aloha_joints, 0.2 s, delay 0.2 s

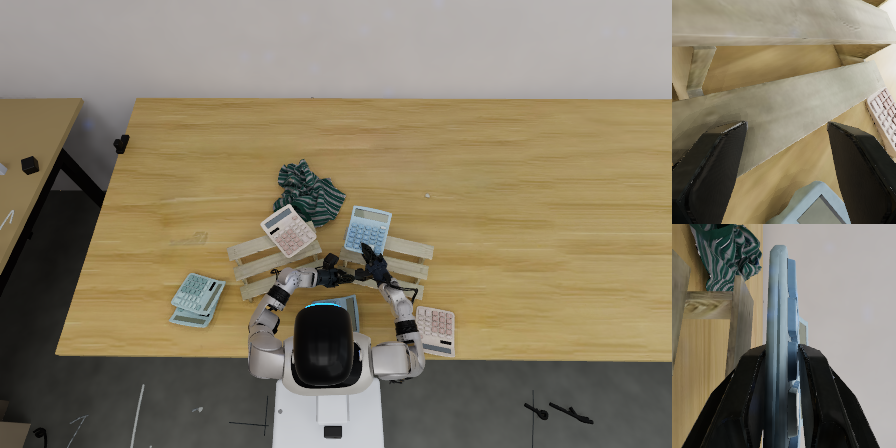R joints -2 -24 4 -6 -62 -19 9, 368 -101 158, 88 47 0, 0 0 100, 15. L joints -35 17 -31 14 -66 58 -5, 310 -56 65, 27 -80 -54, -57 -58 59, 46. Camera -166 -20 1192, 51 0 -86, 0 -100 0
[-0.618, 0.297, -0.543, 0.239, -1.144, 1.010, -0.095, 0.54, -0.042, -0.419, 0.072, -0.101, -1.081, -0.325, 0.161, 0.18]

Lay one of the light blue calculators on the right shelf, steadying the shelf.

[-0.610, 0.297, -0.556, 0.239, -1.142, 1.026, -0.078, 0.55, -0.041, -0.416, 0.085, -0.062, -1.101, -0.334, 0.115, 0.00]
